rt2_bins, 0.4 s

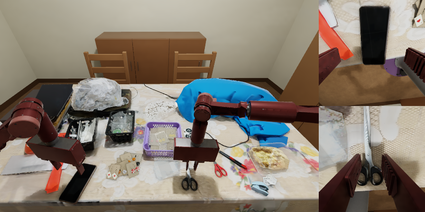R 460 -139 46, -1 0 -100, -7 -100 0, 27. L 419 342 108, 0 1 -100, -20 -98 0, 92. Base. Camera 96 0 651, 80 -1 -60, -1 -100 0

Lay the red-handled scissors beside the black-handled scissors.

0 145 90 169 129 128 155 177 128 128 128 128 128 128 0 128 128 128
